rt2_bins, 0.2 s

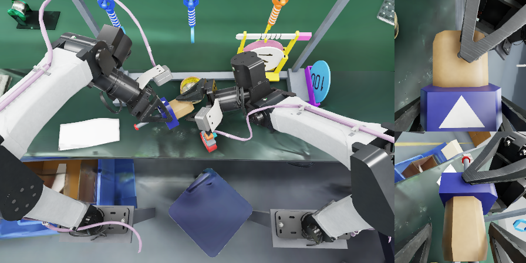R 289 46 174, -8 95 -31, 51 30 81, 61. L 276 103 180, -20 -68 -70, -69 -41 60, 68. Camera 55 3 715, 30 2 -95, 2 -100 -2

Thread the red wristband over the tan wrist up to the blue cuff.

0 128 128 128 127 127 129 82 128 128 128 128 128 128 176
